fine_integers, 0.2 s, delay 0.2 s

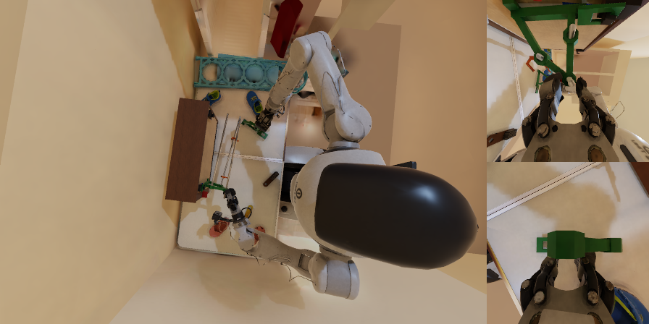R 264 -311 55, 34 62 -71, 89 -46 2, 26. L 386 59 243, 49 -87 -3, 8 1 100, 25. Camera 323 -55 1189, 1 -4 -100, -99 -12 0
26372,-31090,5526,-22173,-13553,-9375,2637,38638,5915,24332,15437,4623,3375,2500

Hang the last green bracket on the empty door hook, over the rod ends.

22766,-28367,5685,-20327,-15392,-8704,448,38644,5911,24331,15432,4627,3378,1179
